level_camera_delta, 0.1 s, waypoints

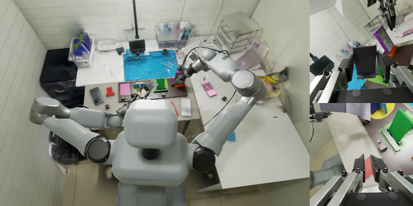R 132 958 687, -62 78 -14, 32 41 85, 15. L -38 941 648, 61 1 79, 67 53 -52, 41. Camera 1140, 1 87 50, 100 -1 0

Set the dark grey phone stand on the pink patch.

R501502499501500498501 L469486516483481491459
